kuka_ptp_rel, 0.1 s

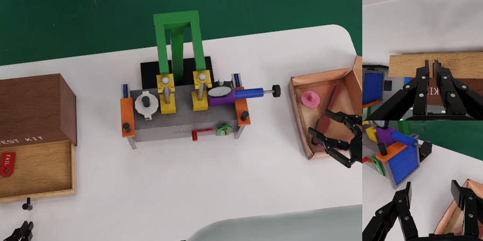R joints 56 -30 -51 35 -13 -66 -27, 503 -320 208, 69 59 -42, 65 -76 -1, 59. L joints -13 28 60 -61 -59 48 -99, 333 414 47, 81 -18 -57, 20 98 -2, 10. Camera 253 27 980, 34 -3 -94, -8 -100 0

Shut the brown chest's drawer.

R: GRIP(59.7)
L: PTP_REL {A1 -0.07, A2 -0.14, A3 0.03, A4 -0.02, A5 0.04, A6 -0.02, A7 -0.08}
L: GRIP(8.8)
